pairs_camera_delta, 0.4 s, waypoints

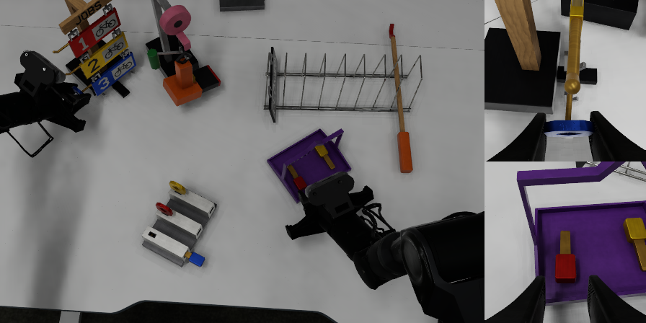R 126 58 971, -36 -41 84, 89 -41 18, 30. L -317 -130 1019, 48 -29 83, 78 58 -24, 30. Camera 954, 0 -40 -92

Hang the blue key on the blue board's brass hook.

R: position x=-13 y=-16 z=+29 rotation rx=+0.1 ry=-0.1 rz=+0.0 grip=+1 | L: position x=+10 y=-9 z=+8 rotation rx=+0.0 ry=+0.1 rz=-0.3 grip=-30
